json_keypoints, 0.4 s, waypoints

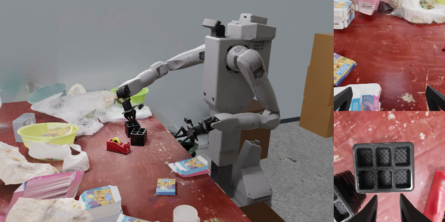R 619 -151 154, -28 17 -94, 52 85 0, 27. L 444 243 168, 93 0 -36, 1 -100 1, 89. Camera 1049 1700 920, -32 -88 -34, -94 34 0
{"right": {"points": [652.0, -172.0, 267.8, 606.4, -171.3, 154.3, 630.9, -131.1, 154.5]}, "left": {"points": [332.1, 242.0, 211.6, 444.4, 188.0, 168.8, 443.5, 297.1, 167.5]}}

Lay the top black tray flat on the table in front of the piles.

{"right": {"points": [637.4, -193.2, 242.3, 585.9, -191.7, 131.4, 609.4, -150.4, 131.2]}, "left": {"points": [332.1, 242.1, 211.6, 444.4, 188.1, 168.8, 443.4, 297.1, 167.5]}}
